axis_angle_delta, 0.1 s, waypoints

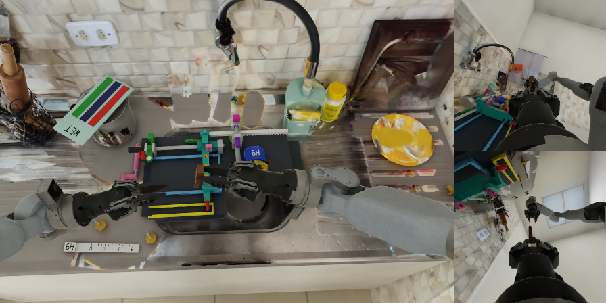R 434 -24 298, 8 97 22, -95 1 32, 23. L 419 67 259, 9 -97 24, -94 -1 33, 22. Camera 126 -62 952, 48 -2 -88, -4 -100 0

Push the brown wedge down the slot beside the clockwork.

right position: -0.3 0.6 0.3; rotation: 0.95 0.23 -0.21 2.4; gripper: 0.0
left position: -0.1 -0.1 0.0; rotation: -0.01 0.12 0.99 0.6
